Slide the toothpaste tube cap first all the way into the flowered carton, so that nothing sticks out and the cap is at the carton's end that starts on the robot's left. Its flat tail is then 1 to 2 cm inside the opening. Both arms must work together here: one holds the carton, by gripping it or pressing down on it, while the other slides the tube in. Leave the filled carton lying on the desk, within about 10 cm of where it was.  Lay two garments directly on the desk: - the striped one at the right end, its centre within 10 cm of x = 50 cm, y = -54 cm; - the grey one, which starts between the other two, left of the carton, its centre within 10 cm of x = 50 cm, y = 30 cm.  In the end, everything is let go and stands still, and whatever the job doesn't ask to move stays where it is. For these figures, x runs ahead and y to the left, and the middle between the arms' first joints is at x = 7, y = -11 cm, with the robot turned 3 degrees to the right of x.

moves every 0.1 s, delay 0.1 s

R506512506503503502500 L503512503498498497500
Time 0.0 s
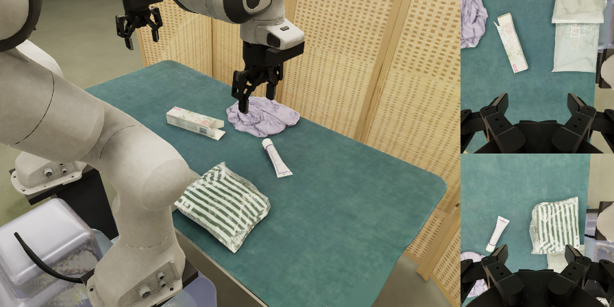C538 R517603426500600499428499430085e434517344 L433601516502600500428502431085e346517434

R512523511507506504500 L506524505495496494500
R517536516509508506500 L509536508493494491500
R519545517510510508500 L511546508490493490500
R520550519509510509500 L512550508489494490500
R520551520509509509500 L513550508489495490500
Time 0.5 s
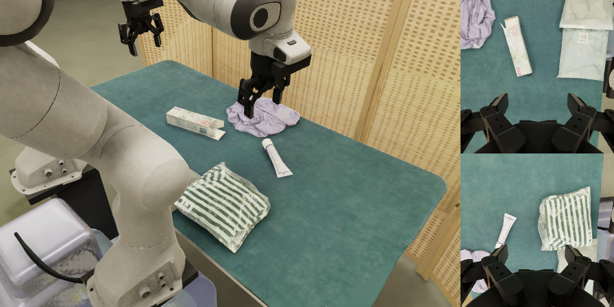C538 R522609430498600509423504436085e438515346 L434609519511599497432505426085e348516437

R521550521509508509500 L514549508489495490500
R520548521510508509500 L515548508489495490500
R520548521510508509500 L514548508490494490500
R520547521510508508500 L514548508490494490500
R521547521509508508500 L513548508490494490500
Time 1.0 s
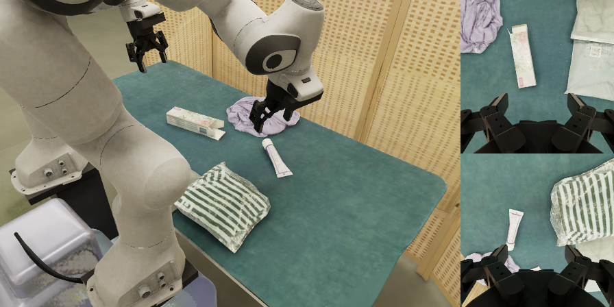C538 R529625437490596524415505448085e452511357 L439624522525596486439505421085e355512448

R522547521509508507500 L512548509491494491500
R524546521509508507500 L512549510491494491500
R525547521509508506500 L511549511492494492500
R525545520507507506500 L511547512492495493500
R524542518506506505500 L510542513494496494500
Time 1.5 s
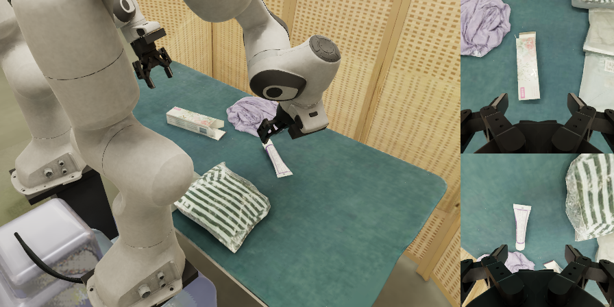C538 R535639444485590541409503459085e466510369 L443639524540589478446503416085e365510462

R522537516505505504500 L510536514495496495500
R517527512503503502500 L507526512497498498500
R513523510502502502500 L506522510497498498500
R511519509502502502500 L507518508497498497500
R509517509503502502500 L507517507497498497500
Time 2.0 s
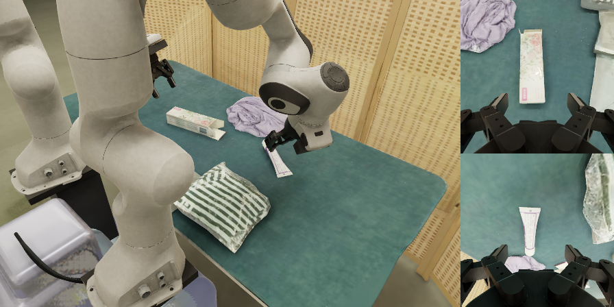C538 R541649448484587547406501466085e476513382 L445649526546586475450501413085e377511471

R508517508503501502500 L505516506497499497500
R507517507503500502500 L505516505497499498500
R506516507503500503500 L505515505497499498500
R506516507503501503500 L505515505497499497500
R507516506503501503500 L505515504498499497500
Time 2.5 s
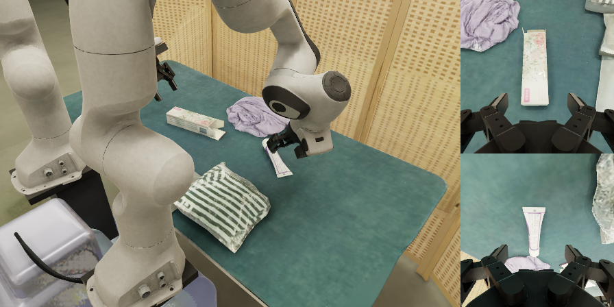C538 R543652450485585550405501469085e479515386 L446652528549583474452501412085e382512474

R506513504 L504513504
R505511502 L502511504
R504509502 L502508503
R503507502 L503506503
R502507502 L503505502
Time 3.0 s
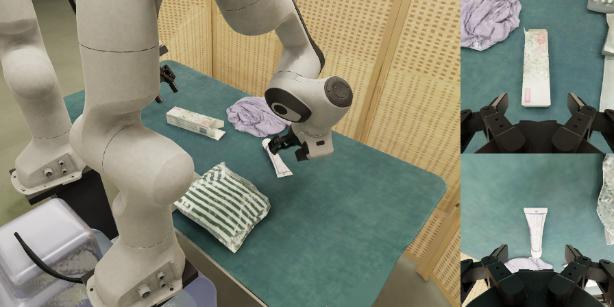C538 R544654451484584551405500470085e481516388 L446654528550583474453501412085e385513476

R502507502 L502505502
R502507502 L502506502
R502507502 L502506502
R502507502 L502506502
R502507501 L502506502
R502506500 L502506502
R502504500 L501506502
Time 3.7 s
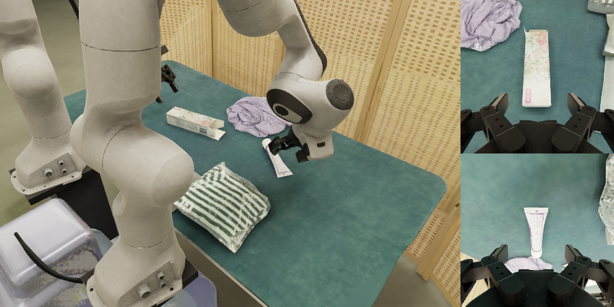C538 R544655451483584552405500470085e482516389 L447654528551582474453501412085e385513476

L501505502
L501503501
R499497501
R499497500
R499497500 L501498499
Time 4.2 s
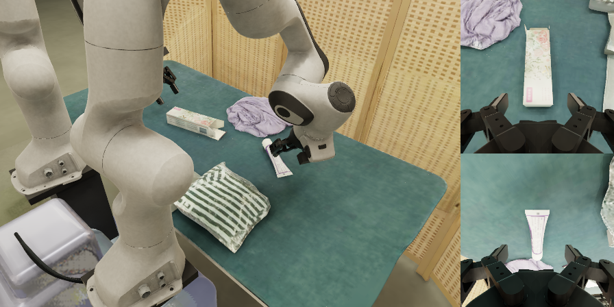C538 R545656451483584552405499469085e483517391 L447656529550582473453500412085e387514477

R499497500 L500498499
R499497500 L500498499
R498497500 L500498499
R498497500 L500498498
R498497500 L500498498
R498497500 L500498498
R498497500 L500498499
R498497500 L500498499
R496507506 L508506494
R494516512 L516514490
R492526517 L522522486
R492535520 L525530484
R494540520497499499500 L524533487500501503500
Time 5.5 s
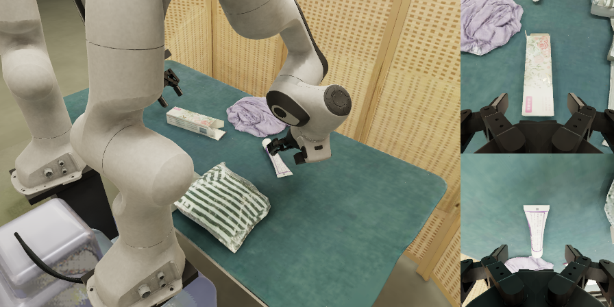C538 R543658455483582555405500470085e484518392 L452658526553580473454501411085e391515478

R498539518496499498500 L521533491501501504500
R501532513496500498500 L514526496501501504500
R503527511496500498500 L511522498502500503500
R503523509497500498500 L509518499
R503520508497500498500 L508516499
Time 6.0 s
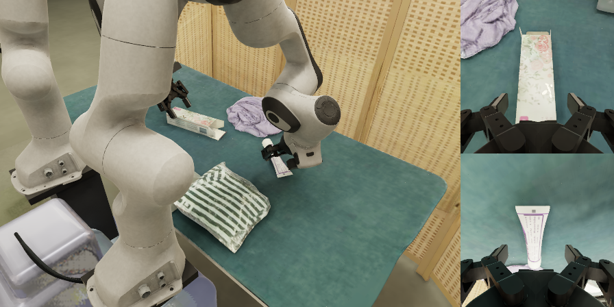C538 R540668460482582554405499469085e488523400 L459667522552581472453499412085e401519481

R503517506497500498500 L506512499
R502516505497500498500 L505511499
R502515505497500497500 L505510499
R502515505497500497500 L505511498
R501516506497500498500 L505512498
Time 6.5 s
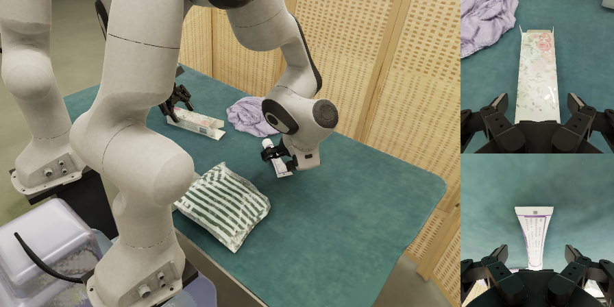C538 R540671462482582554405499469085e490525403 L461671521552581472453500412085e405521482

R501517506497500498500 L505512498
R502516505497500498500 L504511498
R502514503497500498500 L503508499
R503512502497500498500 L502506500
R503509501497500498500 L501504501
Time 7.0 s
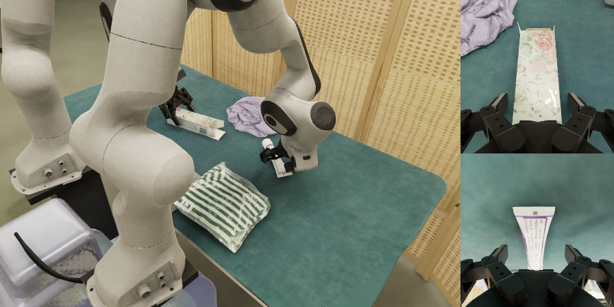C538 R539673464482582554405499469085e491527405 L462673520552581472453500412085e408523483

R503508501497500497500 L500503501
R502508500497500497500 L500503500
R502508500497500498500 L500503500
R501508500497500498500 L500503500
R501508500497500498500 L500503500
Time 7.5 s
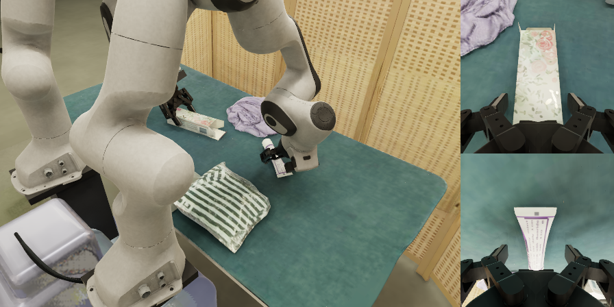C538 R540673464482582554405499469085e491527405 L462674520552581472453500412085e408523483

R501508500497500498500 L500503500
R501508500497500498500 L500502500
R501508500497500498500
R501507501
R501505501
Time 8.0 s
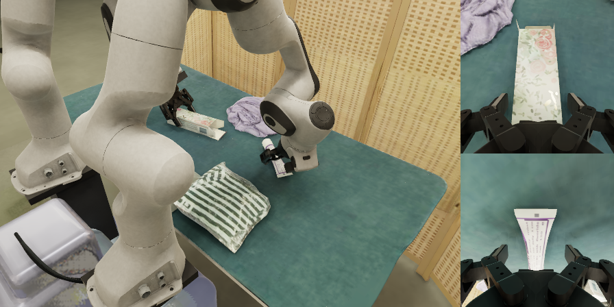C538 R540674464483583553405500469085e491527406 L463674520551582473452501412085e408523483

R502503501
R502501500
R502500500
hold
hold
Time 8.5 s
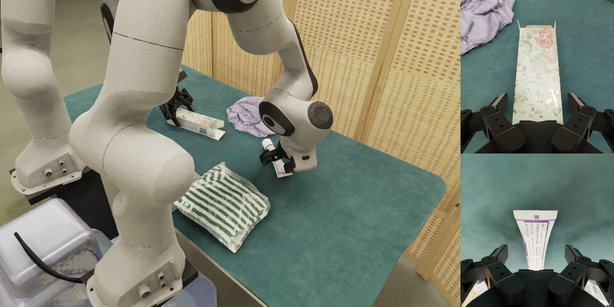C538 R540675464483584552405500469085e491528407 L462674520551582473453501412085e408523483

hold
hold
R501500500500500500460 L500501499499500500460
R501501500500500500460 L500501500499500500460
R501501499500500500460 L500501500499500500460
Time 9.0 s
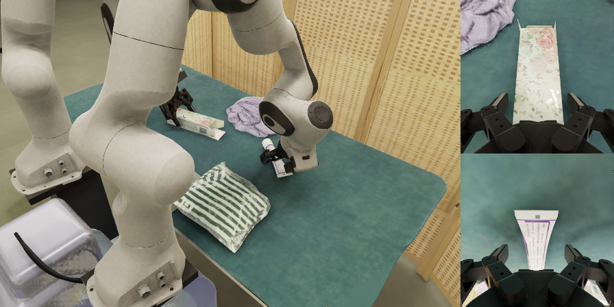C538 R540675464483584552405500469077e491528407 L462674520551582473453501412077e408523483

R500501499500500500460 L500501500499500500460
R500501499500500500460 L500501499499500500460
R500500499500500500460 L500501498499501500460
R500501499500500500464 L500501498499501500460
R500501499500500500464
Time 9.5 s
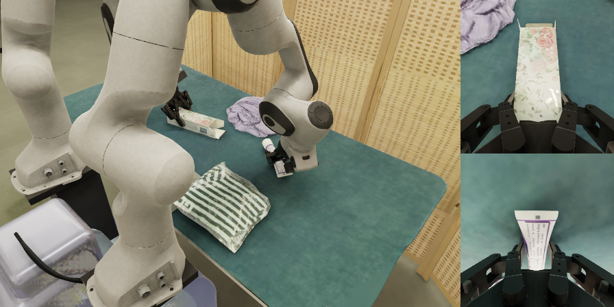C538 R540675464484584552405500469036e491528407 L462674521551582474453501412054e408523483

R500501499500500500464
hold
hold
hold
hold
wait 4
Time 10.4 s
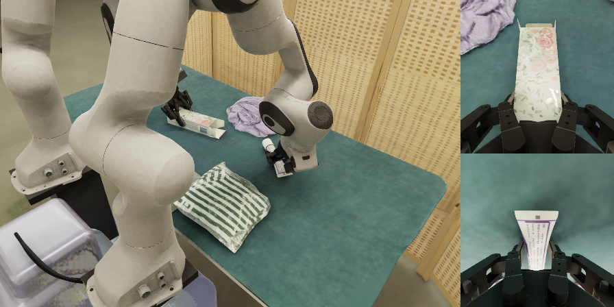C538 R540675464484584552405500470036e491528407 L463674521551582473453500412054e408523483

R498492502 L499502499500503501490
R497483504 L499502499500504501490
R493478509500495500490 L499502499500504501490
R489474514499489500490
R484473521499483500490
R480474526499479501490
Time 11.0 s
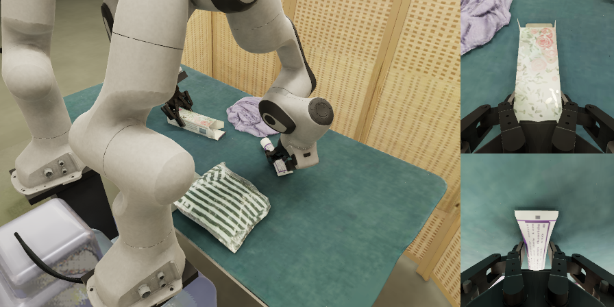C538 R539674466482585549407501463036e490528407 L462674520550582472450500413054e408523484

R478476527500476501490
R477479526499475502490
R478481525498475502490
R479483524498475501490
R480486524497475501490
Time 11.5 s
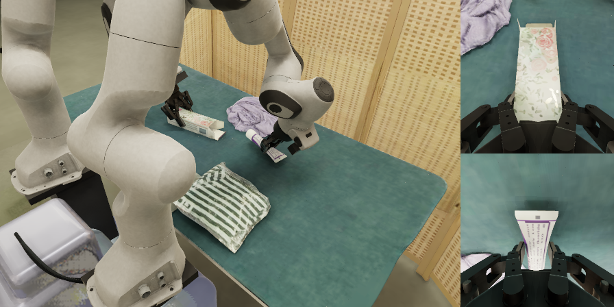C538 R532669475468585541423503436036e488528408 L462674520550582471450500413054e408523484

R480489523496475501490
R480492522496477501490
R479494522496479500490
R476495520496486500490
R473496518496492500490
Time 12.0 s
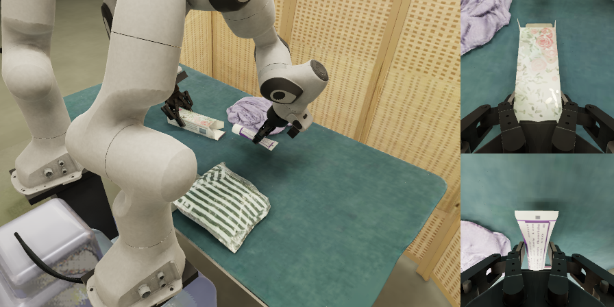C538 R525667485459586530446503416036e487529412 L462674520550582471450500413054e408523484

R472498515496496500490
R475499512496499500490
R484499507496500499490
R489502504496501499490
R492504502496501498490
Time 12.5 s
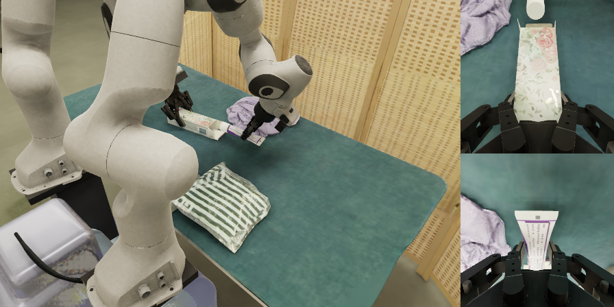C538 R515669491457587526451502413036e485530415 L462674520550582471450500413054e408523484

R493505502496502498490
R495503501497502499490
R495502501497502499490
R496501502498502499490
R496501503498502499490
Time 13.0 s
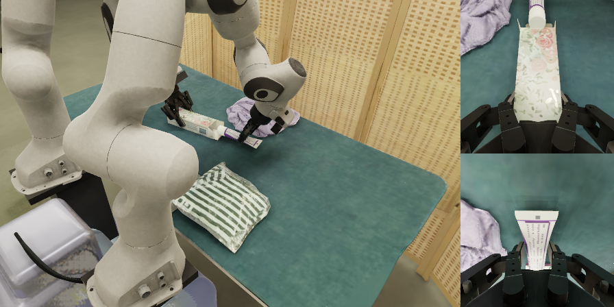C538 R513672492459588524451501413036e484532417 L462674520550582471450500413054e408523484

R495501503498502499490
R494501504498502499490
R495499504
R496497504
R496497504
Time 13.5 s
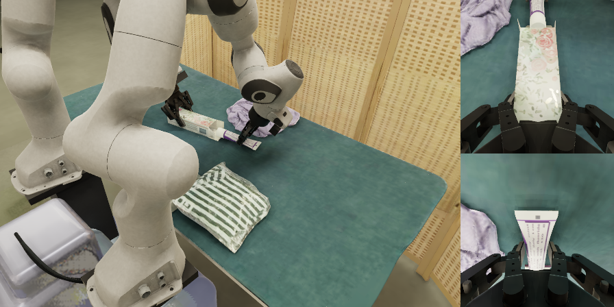C538 R512674492460588524452501412036e484533418 L463674520550582471450500413054e408523484

R496497504
R496497503
R497497503
R498497501
R499497500
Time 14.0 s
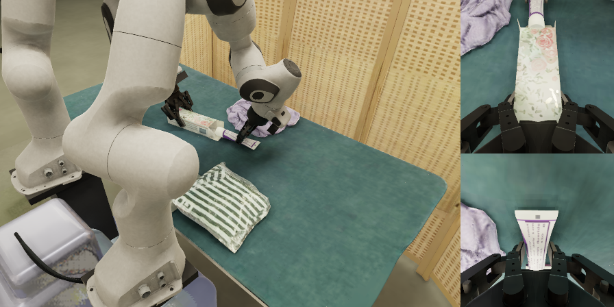C538 R511674493460589523450501413036e484533418 L463674520550582471450500413054e408523484

R500497500
R500497499
R500497499
R500497499
R500497499
R500497499
R500497499
R500497499
R500497499
R500497499
R500497499
R500497499
R500497499
R500497499
R500497499
R500498499
R500498498
R500499498
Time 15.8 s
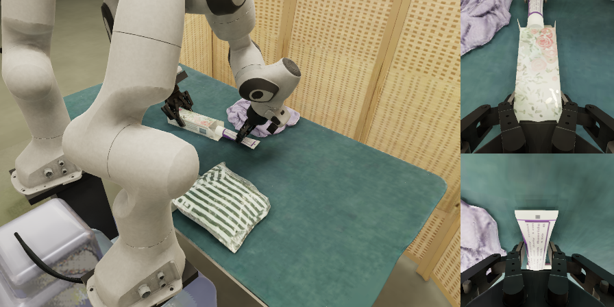C538 R511674493461589524450501414036e483532418 L463674520550582471450500413054e408523484

R500499498
R500500497
R500500497
R495501499
R489502500
R484502504
R481502506
R478502508
R477502510
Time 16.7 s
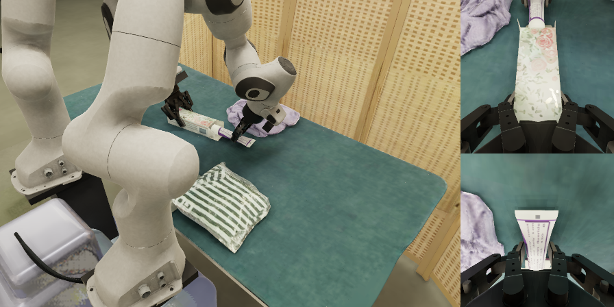C538 R505674496459588523451499413036e482532419 L463674520550582471450500413054e408523484

R475501512
R474501513
R478500511
R483500509
R491501504
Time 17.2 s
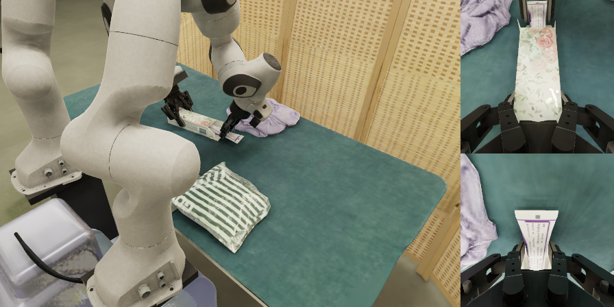C538 R496673501459589522451499413036e479532420 L463674520550582471450500413054e408523484

R498501501
R502501499501503500514
R503501499501503500514
R503501499501503500514
R503501499501502500510
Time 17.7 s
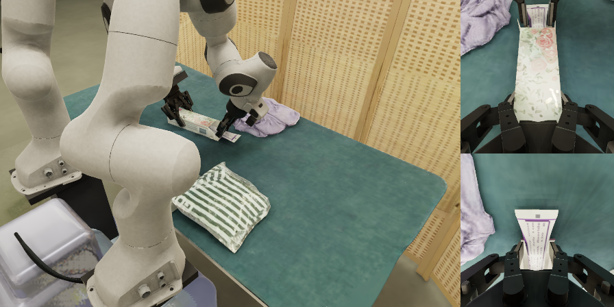C538 R494673502460589521451499413045e478532420 L463674520550582471450500413054e408523484

R503501498
R502502498
R502502498
R502502498
R502502498
R502502498
R502502498
R502502497501501499505
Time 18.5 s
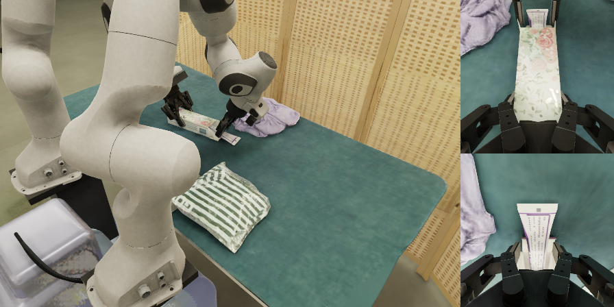C538 R494673502460589522450499413050e478532420 L463674520550582471450500413054e408523484

R502501497501500499505
R503493496505495499505
R503485495510489498500
R505481495515485497500
R504479493517482497500
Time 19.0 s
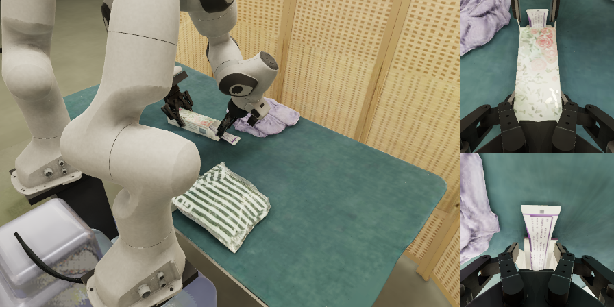C538 R496671502460588526455506411055e479531418 L463674520550582471450500414054e408523484

R503482492518481497500
R502485492518480497500
R501489493518479497500
R500490494518479498500
R500491495518479498500
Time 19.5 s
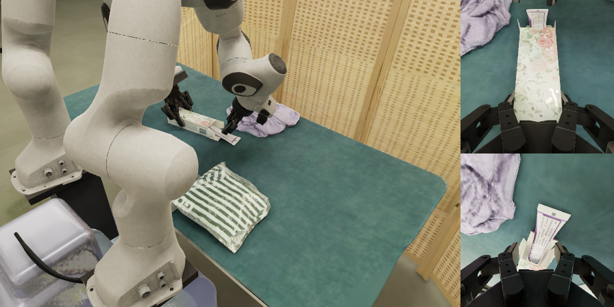C538 R499666501457583536477529407055e482528414 L463674520550582471450500414054e408523484

R500491495519479498500
R500491495519479498495
R499492495519479498495
R499493495519479498495
R499494496520479498500
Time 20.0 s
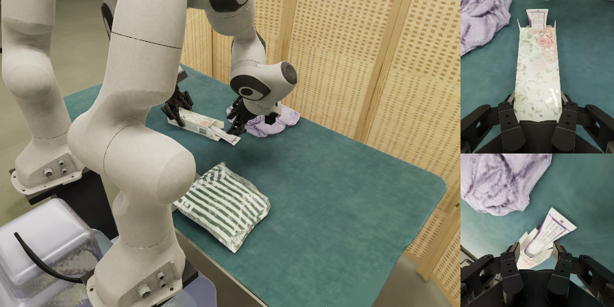C538 R501664499451577542500548412050e485528411 L463674520550582471450500414054e408523484

R500497496520479498500
R501499497520479499500
R501503498519479499500
R502506499519479499500
R503510502519479498500
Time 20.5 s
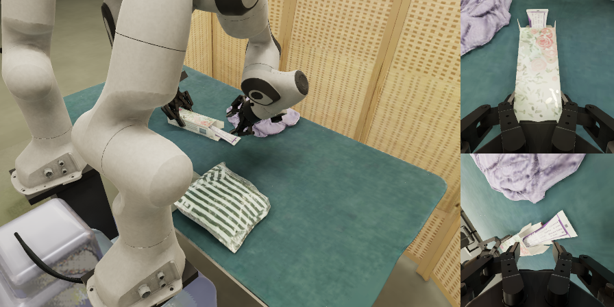C538 R502662496443568545522566428050e490529409 L463674520550582471450500414054e408523484

R504511504520479498500
R505512504520478498500
R505512503519478499500
R506513502519477498500
R506513501519477498500
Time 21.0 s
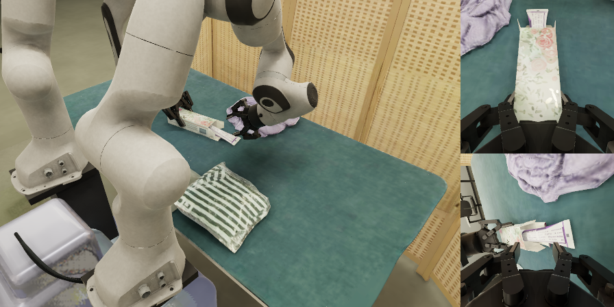C538 R503663495435560546539579453050e495532409 L463674520550582471450500414054e408523484

R505511502514483499500
R503509502508488500500
R501508503504492501500
R499506502502494501500
R499505502502494501500
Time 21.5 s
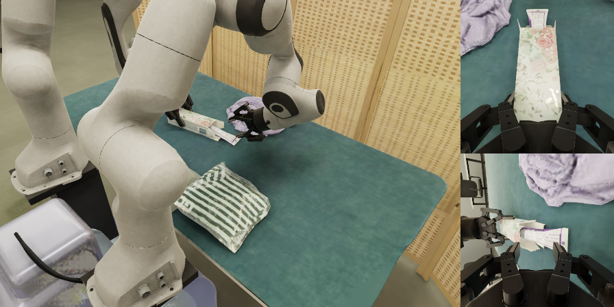C538 R505664495430556545546583469050e500536411 L463674520550582471450500414054e408523484

R499505501502495501500
R500505500502495501500
R500505500501495501500
R500505500501495501500
R500505500501495501500
R500505500501495501500
R500506500501495501500
R500506501501496501500
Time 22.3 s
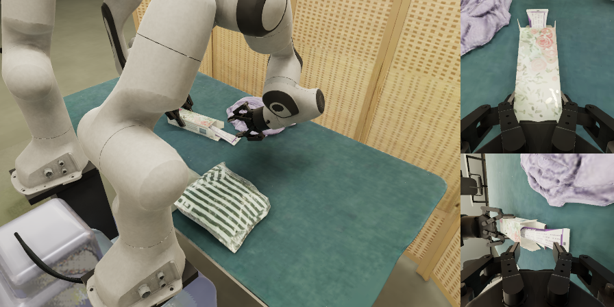C538 R504664496429556543547583470050e500536411 L463674520550582471450500414054e408523484

R501505501
R500504501
R500503500
hold
hold
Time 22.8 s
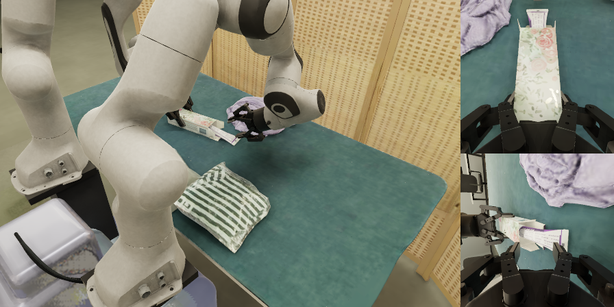C538 R504665496428555542547583471050e501538411 L463674520550582471450500414054e408523484

hold
hold
hold
hold
hold
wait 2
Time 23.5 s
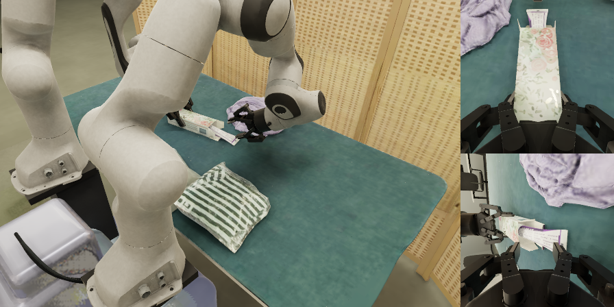C538 R504666496427555542547584472050e502539411 L463674520550582471450500414054e408523484

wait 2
R499504502
R498509504
R498513504
R498516504
R497515504
R496513505
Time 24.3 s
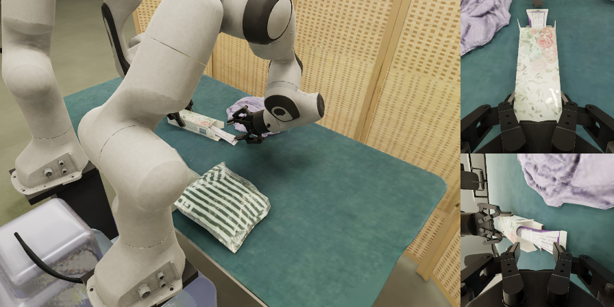C538 R503668496426554541546584473050e503540412 L463674520550582471450500414054e408523484

R492509508
R488506511
R481504515500502499500
R476504517
R472505518500503499500
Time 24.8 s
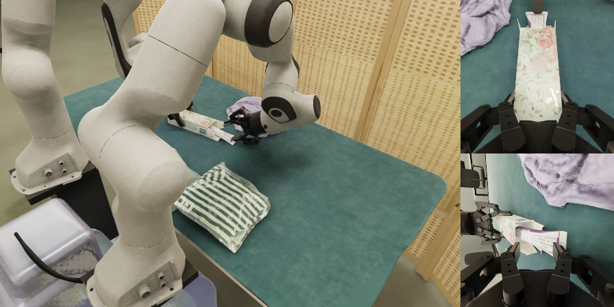C538 R500669498425553541546585474050e503542414 L463674520550582471450500414054e408523484

R471506518500504499500
R471506516499504499500
R471506514499504499500
R473507511499504500500
R476507510499504500500
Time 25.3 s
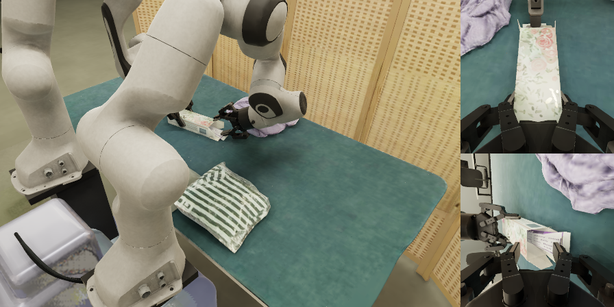C538 R490669505425551541545586476050e501542416 L463674520550582471450500414054e408523484

R478507509499504500500
R479507509499504500500
R479507509500503501500
R479507509500503501500
R479508510500503501500
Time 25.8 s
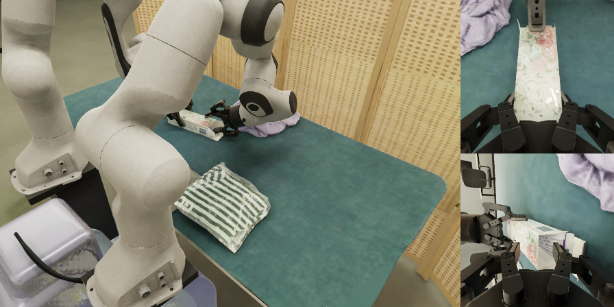C538 R482668509423549542543587477050e500542418 L463674520550582471450500414054e408523484

R479508511500504500500
R480508512500504500500
R479508513500503500500
R481508512500503500500
R483508512500503499500
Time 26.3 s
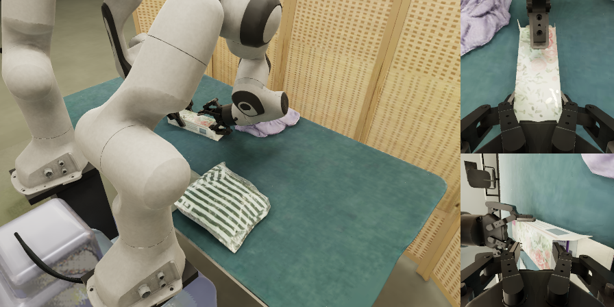C538 R476668512422546543540589477050e499543419 L463674520550582471450500414054e409523484

R485509511500503498500
R486509511499503498500
R488508510499503499500
R490507508499503499500
R495505506499504499500
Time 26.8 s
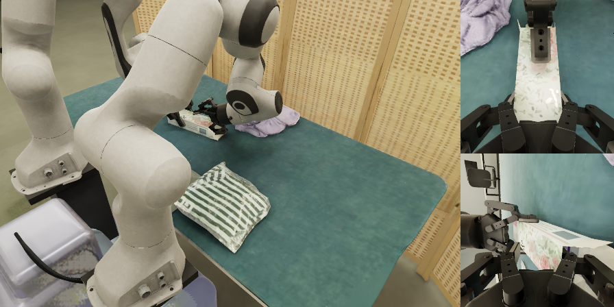C538 R472669514422546542540589478050e498544420 L463674520550582471449500414054e409523484

R499503504499504498500
R505500501499504498500
R510497498499504497500
R517494494498504497500
R524492489498503497500
R529491484498503497500
R530490480497502497500
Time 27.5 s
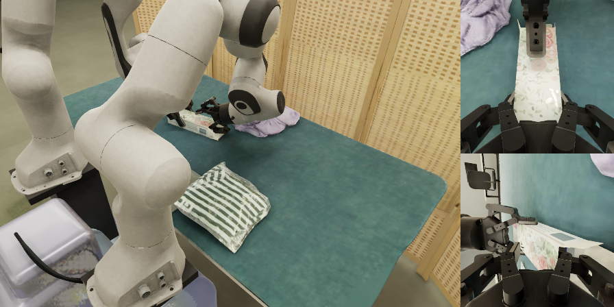C538 R476668514423547544541588477050e498543420 L463674520550582471449500414054e409523484

R529488477497501498500
R526486477497501498500
R517488481497501498500
R513487483496501499500
R509487483496501499500
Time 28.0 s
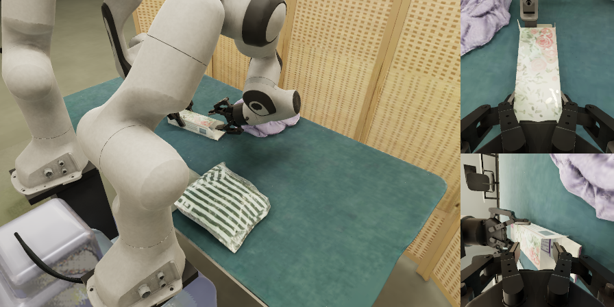C538 R487666509425548545542588478050e501542416 L463674520550582471449500414054e409523484

R508487483496501499500
R507488484496501499500
R504487486495501498512
R501486487495501497512
R499486488494502497523
